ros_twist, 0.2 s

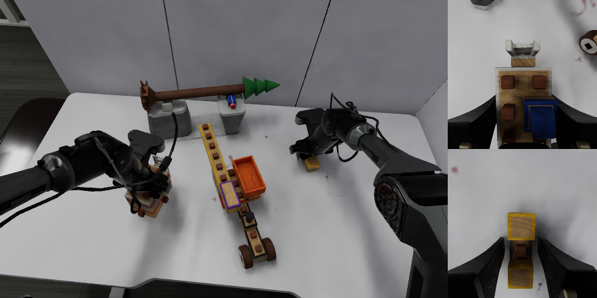R 496 -202 21, 24 8 -97, 33 -94 0, 46. L 298 201 106, 23 -4 -97, -22 -97 -1, 63. Camera 13 -10 697, 57 6 -82, 11 -99 0

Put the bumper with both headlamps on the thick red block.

right_twist: {linear: {x: 0.006, y: 0.002, z: -0.011}, angular: {x: 0.00, y: 0.00, z: 0.00}}
right_gripper: {position: 0.045}
left_twist: {linear: {x: 0.009, y: -0.010, z: 0.142}, angular: {x: -0.05, y: 0.01, z: 0.04}}
left_gripper: {position: 0.022}
